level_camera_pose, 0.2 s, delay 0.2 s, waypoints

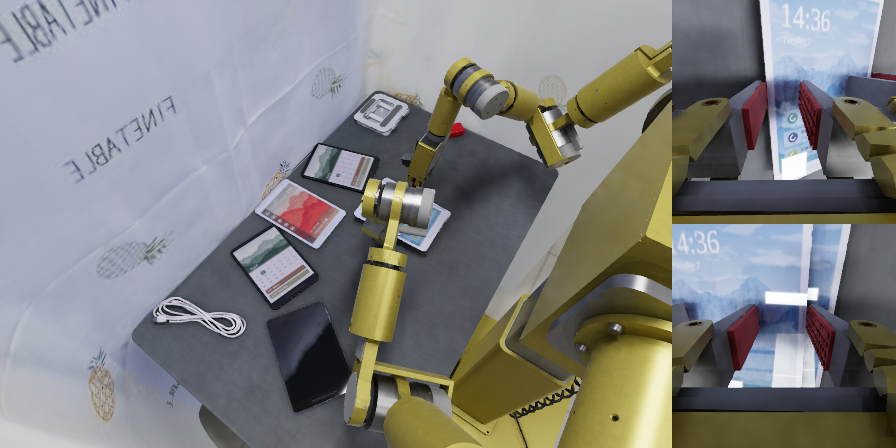R 184 832 621, -13 99 -7, 55 12 83, 40. L 124 834 531, 20 89 41, 51 -45 73, 26. Camera 876, 0 84 54, 100 0 0
R546708405487599493555512583040 L531708383520589541551455573026

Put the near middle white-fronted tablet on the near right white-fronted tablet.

R549709410487599494557512581054 L533709388522588543552452571023
